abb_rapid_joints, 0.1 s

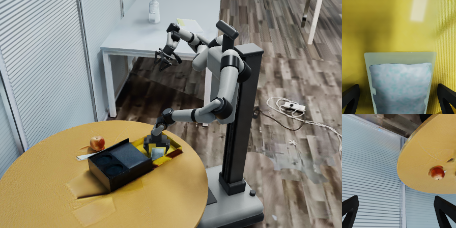R joints 48 76 109 -141 20 -69 -91, 276 -266 312, 56 -3 -83, 4 100 -1, 89. L joints -49 43 -72 -101 -23 29 -65, 421 125 17, -1 0 -100, -93 37 1, 89. Camera 849 1492 1239, -29 -77 -56, -94 35 0
T_ROB_R: MoveAbsJ [48.4,75.8,109.3,-140.8,19.6,-68.5,-91.5], vmax, fine, tool0;
T_ROB_R: g_MoveTo 89.4;
T_ROB_L: MoveAbsJ [-48.7,42.8,-71.6,-101.1,-22.9,29.2,-65.3], vmax, fine, tool0;
T_ROB_L: g_MoveTo 89.0;

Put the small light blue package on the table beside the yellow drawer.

T_ROB_R: g_MoveTo 89.2;
T_ROB_L: MoveAbsJ [-48.2,43.0,-71.5,-101.3,-22.6,29.4,-64.5], vmax, fine, tool0;
T_ROB_L: g_MoveTo 46.9;
